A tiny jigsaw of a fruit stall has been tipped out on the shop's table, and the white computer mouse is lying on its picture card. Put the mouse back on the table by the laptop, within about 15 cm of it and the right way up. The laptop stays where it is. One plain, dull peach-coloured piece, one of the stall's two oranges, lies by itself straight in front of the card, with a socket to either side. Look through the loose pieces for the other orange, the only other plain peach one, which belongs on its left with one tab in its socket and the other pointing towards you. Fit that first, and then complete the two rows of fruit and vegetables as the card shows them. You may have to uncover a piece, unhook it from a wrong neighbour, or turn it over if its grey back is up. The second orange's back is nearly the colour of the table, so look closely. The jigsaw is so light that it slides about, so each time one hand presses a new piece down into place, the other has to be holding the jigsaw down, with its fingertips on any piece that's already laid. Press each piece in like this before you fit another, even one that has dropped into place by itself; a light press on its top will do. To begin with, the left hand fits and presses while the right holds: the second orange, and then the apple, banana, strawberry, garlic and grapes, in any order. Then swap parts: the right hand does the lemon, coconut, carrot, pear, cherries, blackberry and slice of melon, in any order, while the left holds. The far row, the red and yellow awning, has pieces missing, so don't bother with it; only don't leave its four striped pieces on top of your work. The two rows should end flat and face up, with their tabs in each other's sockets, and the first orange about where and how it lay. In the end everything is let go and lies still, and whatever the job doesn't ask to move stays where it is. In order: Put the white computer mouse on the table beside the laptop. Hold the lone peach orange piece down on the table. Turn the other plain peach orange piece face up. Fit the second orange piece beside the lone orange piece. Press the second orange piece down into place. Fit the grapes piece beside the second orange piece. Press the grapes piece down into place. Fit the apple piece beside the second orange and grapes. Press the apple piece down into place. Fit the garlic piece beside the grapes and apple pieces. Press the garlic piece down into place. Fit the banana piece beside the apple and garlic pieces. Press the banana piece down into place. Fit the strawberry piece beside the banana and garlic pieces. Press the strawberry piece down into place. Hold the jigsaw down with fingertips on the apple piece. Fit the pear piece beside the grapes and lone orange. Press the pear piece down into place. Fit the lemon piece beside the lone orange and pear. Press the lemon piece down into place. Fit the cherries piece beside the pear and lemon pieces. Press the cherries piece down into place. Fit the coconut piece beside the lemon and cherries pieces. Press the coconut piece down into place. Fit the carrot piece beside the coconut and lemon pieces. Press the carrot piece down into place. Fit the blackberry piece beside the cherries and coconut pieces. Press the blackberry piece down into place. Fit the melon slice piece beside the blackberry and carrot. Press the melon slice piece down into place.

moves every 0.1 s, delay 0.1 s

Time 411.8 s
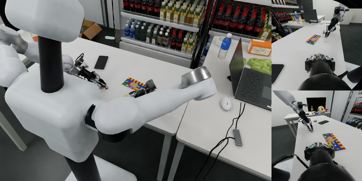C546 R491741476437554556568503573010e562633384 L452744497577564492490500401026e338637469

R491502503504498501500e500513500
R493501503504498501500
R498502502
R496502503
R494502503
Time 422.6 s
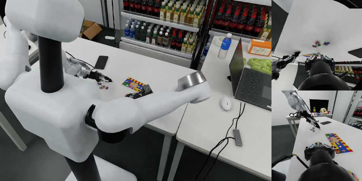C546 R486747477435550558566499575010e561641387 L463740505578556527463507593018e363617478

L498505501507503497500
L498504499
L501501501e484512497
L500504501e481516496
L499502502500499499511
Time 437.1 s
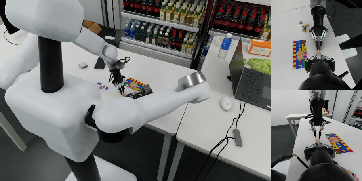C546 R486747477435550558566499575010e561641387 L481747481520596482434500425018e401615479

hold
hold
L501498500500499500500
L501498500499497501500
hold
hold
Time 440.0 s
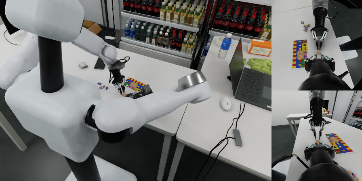C546 R486747477435550558566499575010e561641387 L482747480521596483437500422022e400616479

L505499498501500500485
L505503496501500501490e499508502
L504503496e497510503
L503502497
L500503501
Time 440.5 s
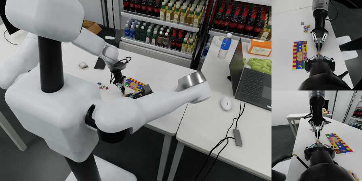C546 R486747477435550558566499575010e561641387 L483747479520597484437500422004e399617479

L500503501
L500503500
L500503500
L500503501e496506502
L500502501e496506502
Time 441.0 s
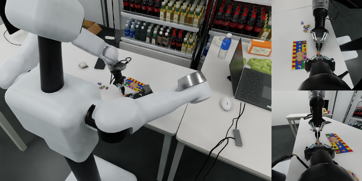C546 R486747477435550558566499575010e561641387 L483747479520597484437500422004e399618480

L499502500
L499502500
L499502500
L499502500
hold
L499502500
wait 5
L499501500
L499501500500501500500
L498501500
L497501499
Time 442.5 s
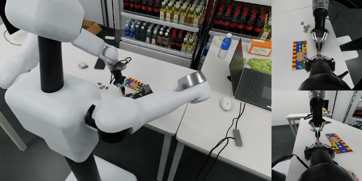C546 R486747477435550558566499575010e561641387 L483748479520597484437500423004e398619480

L497501499
L498501499
L498501500e496504502
L498501500e496504502
L498501499
L498501499
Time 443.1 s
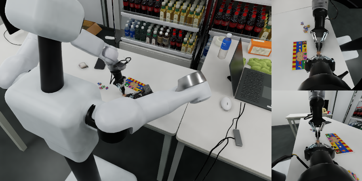C546 R486747477435550558566499575010e561641387 L483748479521596484437501423004e397620480

L498501500
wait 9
L499501500
L498501499
L497501499
L498501499
hold
hold
hold
hold
hold
L504495502500499499500
L507489505501499498500
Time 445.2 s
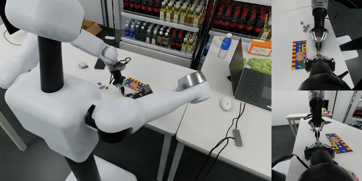C546 R486747477435550558566499575010e561641387 L483748479520597484437501423004e396619480

L495487509505496501521
L484486511509492504522
L475488510509492504515
L470492509507493504500
L473493509506494503500
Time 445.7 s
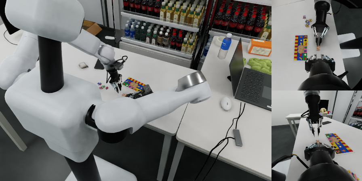C546 R486747477435550558566499575010e561641387 L474745483515599497445506417025e392615480

L488494504500476501500e489494498
L500495501495457499500e497495498
L503496502495452499500
L503496503495451499500
L502496502494448499500
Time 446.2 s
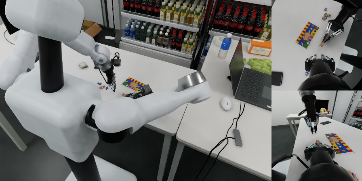C546 R486747477435550558566499575010e561641387 L468744485513599501502500400025e388612479

L503496502493446499500e504495498
L503497501493444499500e505496499
L501497503493443500500
L500496503493443500500
L503496502494446499500e430642510
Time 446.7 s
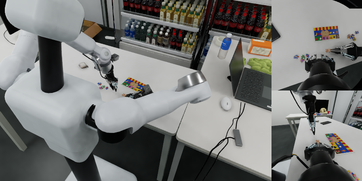C546 R486747477435550558566499575010e561641387 L468744485513599502579491439025e386616479

L489494504497458498500e436617499
L470492510501470501500e450570490
L471492511504485500500
L478493508506493500500
L476495510506493502500
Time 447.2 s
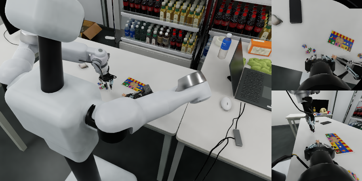C546 R486747477435550558566499575010e561641387 L458744488509599510598493482025e364649480

L476497509506494502500e483506494
L483497508505496501500e486506495
L487498505504495501500
L490497507506494501500
L491499505505495501500
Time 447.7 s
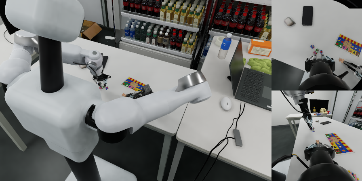C546 R486747477435550558566499575010e561641387 L448744492504598520600498491025e358651478

L492499503504496501500
L493498504504497501500
L494499503
L494501504
L496500504
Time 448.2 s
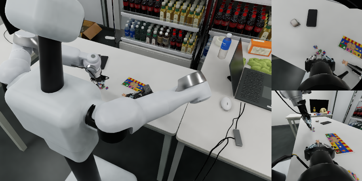C546 R486747477435550558566499575010e561641387 L444744493501597525600500495025e357651477

L499500503
L501500503e503494502
L501500503e503494502
L502497504
L503496504
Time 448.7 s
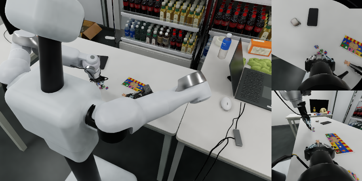C546 R486747477435550558566499575010e561641387 L443746493501597525600501495025e356650477

L503496504
L502496504
L502497502
L502498501
L501499501
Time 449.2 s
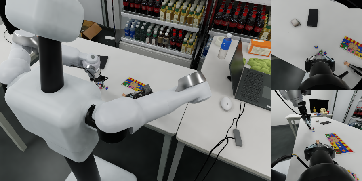C546 R486747477435550558566499575010e561641387 L443745493501597526600500495025e356649477

hold
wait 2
L499498500500501500500
L497496499500503500500
L496497498500504500500
L497499498500505500500
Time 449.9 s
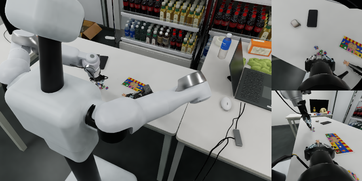C546 R486747477435550558566499575010e561641387 L443744494502597526600500493025e355649477

L498501498500503500500
L498502498
L499503498
L498504498
L498504498
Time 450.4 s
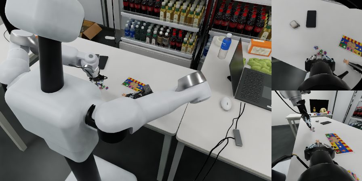C546 R486747477435550558566499575010e561641387 L443744494503596526599500490025e354648477

L498504498e502497501
L499503499e502496501
hold
hold
hold
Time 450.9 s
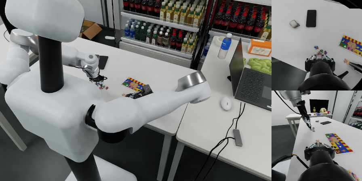C546 R486747477435550558566499575010e561641387 L442745493503597526599500490025e354648477

hold
L499503499
L499505499
L499506499
L499506499
L500504500
L500502500
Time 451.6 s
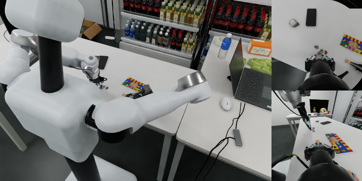C546 R486747477435550558566499575010e561641387 L442747493503597526599500490025e355648477

hold
hold
hold
L500501500500500501490
L500500500500500501490
L499500500500500500493
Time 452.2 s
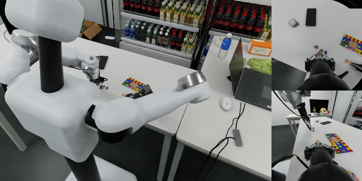C546 R486747477435550558566499575010e561641387 L442747493503597526599500490020e355648477

hold
hold
hold
L500495499
L500491499
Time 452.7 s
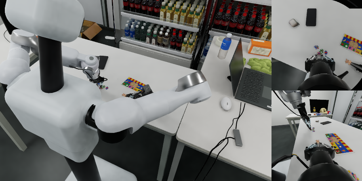C546 R486747477435550558566499575010e561641387 L442747493502597526599500490017e355648477

L510489497495506499500
L521489493491513499500
L530490494491513497500
L536494491492512497500
L529496493494509498500
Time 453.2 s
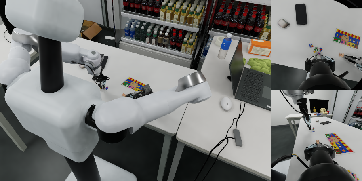C546 R486747477435550558566499575010e561641387 L450744488507599512596497473017e357646478

L516497499500527501500e505505501
L504497503504547503500e496500499
L500499500504553504500
L498499501505553505500
L490499506508557508500e568376492
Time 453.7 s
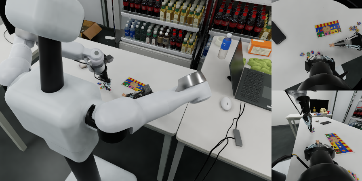C546 R486747477435550558566499575010e561641387 L459743485513599507561498420017e364637480

L482500509509563510500e558407485
L478500509509567511500e546434483
L480499507508569511500e542450483
L497500499503553507500e541467487
L513501492497535504500e539484492
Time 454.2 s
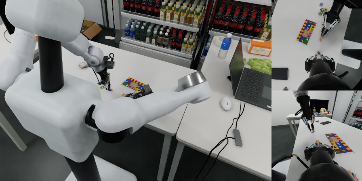C546 R486747477435550558566499575010e561641387 L460743485513599507474510404017e385606477

L520500495496514500500
L525502495495508497500
L526502491494509497500
L525501493495508497500
L520501495497506497500
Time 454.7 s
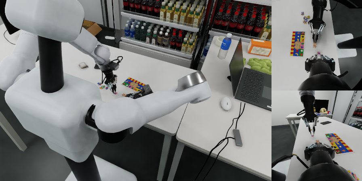C546 R486747477435550558566499575010e561641387 L469744480514599494447502416017e397604475

L516502496496507497500
L514502495495508497500e498515506
L512502499497506497500e495516507
L511500498497504496500
L509500498497504497500
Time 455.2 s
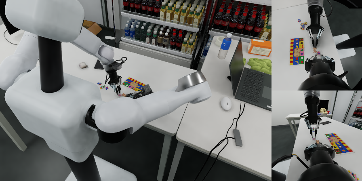C546 R486747477435550558566499575010e561641387 L476745478518597485437500423017e399610477

L508501499498502499500
L508502499
L506502498e497509503
L503503499e493510504
L502501500
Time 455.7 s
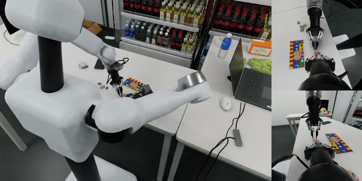C546 R486747477435550558566499575010e561641387 L478747477518597482434499425017e399613478

L502499500
L502499501
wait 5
L498500500501501499500
L497500501
L498500499
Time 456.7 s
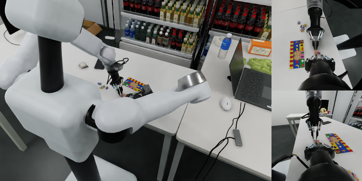C546 R486747477435550558566499575010e561641387 L478747477519597483434500425017e398614479

hold
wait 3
L499500500500501500505
L499500500500501500505
hold
hold
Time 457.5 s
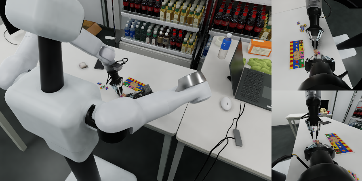C546 R486747477435550558566499575010e561641387 L478747477520597483433500425021e398614479

hold
hold
L500496500
L501492500
L504495498500500500485
L505501496500499500485
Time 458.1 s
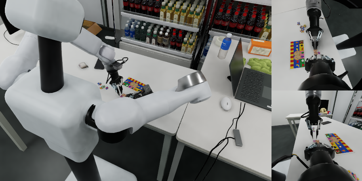C546 R486747477435550558566499575010e561641387 L478745477519597483433500426019e397613479

L507503495500499500490e499508503
L505502496e497509503
L503501497
L501502499
L501504499
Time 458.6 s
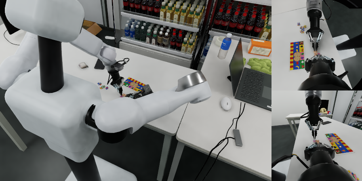C546 R486747477435550558566499575010e561641387 L480746476519597483434500425003e397615479

L501504500
L501504500
L501504500
L500503500e496506502
L501502500e496505502
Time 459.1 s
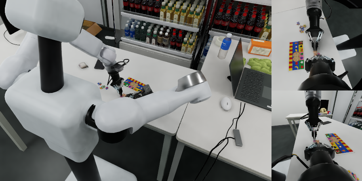C546 R486747477435550558566499575010e561641387 L479748476519597483434500425003e397616480

hold
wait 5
L503495502501500499500
L506489505501500498500
L496487512501504501519
L484487516500509505519
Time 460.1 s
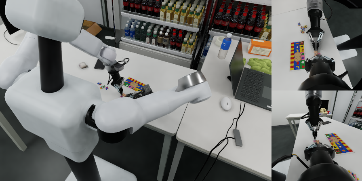C546 R486747477435550558566499575010e561641387 L480746476520597483433501426005e396617480

L476492523499509506513
L473495525499508505500e491502502
L474497524500507504500e488504503
L488498512501522497500
L499498504503539492500
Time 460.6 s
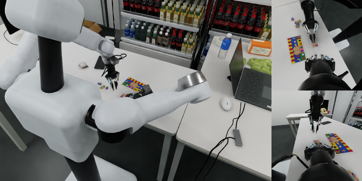C546 R486747477435550558566499575010e561641387 L468743486509597479419495441021e394615480

L500499500504544491500
L501500500504544490500e498507502
L489500509501528496500e492510503
L482499515498510501500
L480499519499505503500
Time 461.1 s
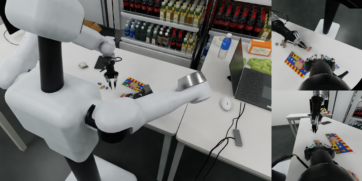C546 R486747477435550558566499575010e561641387 L465743487506597478400507502021e394617480

L484499515500504502500
L486501512499504503500
L488501510498505503500e497512503
L491502509499505503500e497513503
L496501505499503501500
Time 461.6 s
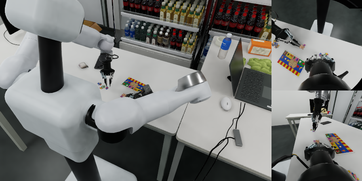C546 R486747477435550558566499575010e561641387 L457743494498597475401501512021e393620481

L497500505499503501500
L496501505
L496502505
L497501503e491509502
L499502502e490511502
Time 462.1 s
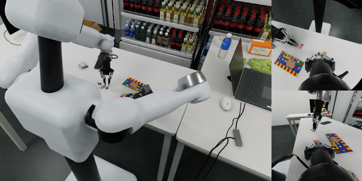C546 R486747477435550558566499575010e561641387 L454744496496597474401500515021e393623482

L503502501
L503501500
L501499501
hold
hold
L501499501
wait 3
L500503501
L500506501500499500500
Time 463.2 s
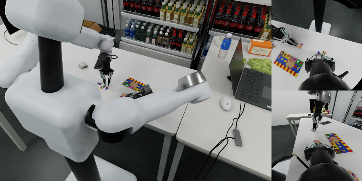C546 R486747477435550558566499575010e561641387 L454745496496597474401500515021e391626482

L500505500
L500505499
L500505500e495510501
L500504499e495509501
L501502499
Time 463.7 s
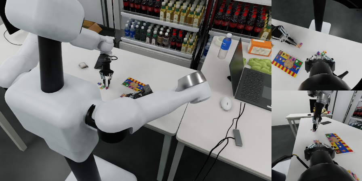C546 R486747477435550558566499575010e561641387 L454747496496597474401500514021e390628482

hold
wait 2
L500501499500500500491
L500501499500500500491
L500501500500500500493
hold
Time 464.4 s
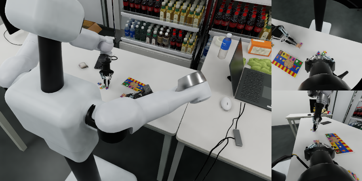C546 R486747477435550558566499575010e561641387 L454748496497597474401500514014e389629483

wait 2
L500496500
L500491500
L501491500502492501500
L503492500504484503500
L503494496504482503500e489497500
L505495495504482503500e489499500
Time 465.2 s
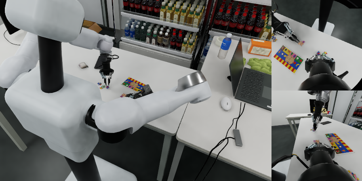C546 R486747477435550558566499575010e561641387 L455745496498597477400497498014e388627482

L507495494503481502500
L508495493503482502500
L508495495503482502500
L509495495503482501500
L508496495503481501500
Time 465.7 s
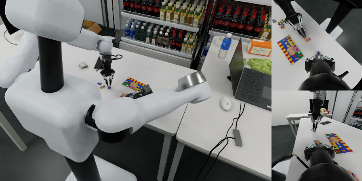C546 R486747477435550558566499575010e561641387 L458744494500599483407494464014e384626482

L508496494503481501500
L509497494503482500500
L509497494503482500500e491504500
L507497494503482500500e491505500
L509497492502481499500
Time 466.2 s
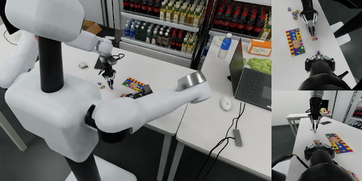C546 R486747477435550558566499575010e561641387 L461744492503599490426495433014e382626482

L508498493502481500500
L508498494502482500500
L509498493502482499500
L509498493502481498500e525459493
L505499496504482500500e534450490
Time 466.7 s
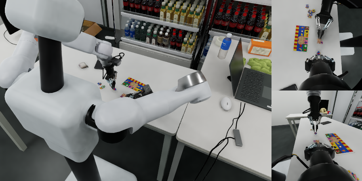C546 R486747477435550558566499575010e561641387 L467744489508600494455498411014e382625482

L500499499504482502500
L500500498503482501500
L503500497502482499500
L504500496502482499500e516485493
L505500495502482499500e513489495
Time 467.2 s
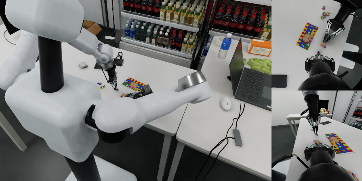C546 R486747477435550558566499575010e561641387 L470744487510600502489503401014e393610478

L506499496502482499500
L506500495502482498500
L508500493501482497500e512492495
L508500491501482496500e515489494
L506499497503482497500
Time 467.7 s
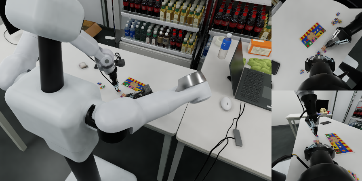C546 R486747477435550558566499575010e561641387 L473744485512599508525505403014e398608477

L505501495501482497500
L507501493500482496500
L508501492501482496500
L508501493501483496500
L508502493500485496500e489523510
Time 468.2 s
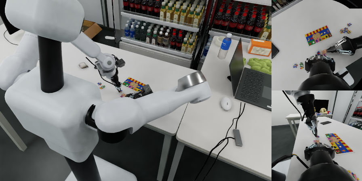C546 R486747477435550558566499575010e561641387 L476745483514598516557505418014e400609477

L506501495500489497500e484527511
L506501493499487496500
L506500495500483494500
L503501497500490496500e485524507
L501501497e483525507
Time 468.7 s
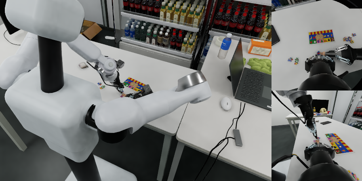C546 R486747477435550558566499575010e561641387 L478746482516596521576501435014e397618480

L503501497
L503501499
Le494510502
Le494509502
hold
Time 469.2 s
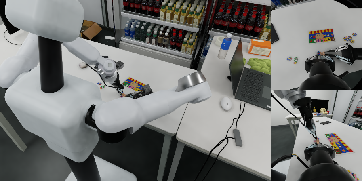C546 R486747477435550558566499575010e561641387 L478747481516597520577501436014e393625482

L502498501
L501498501
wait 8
L499500500
L499501500500499500500e491515502
Le490518503
L500502497
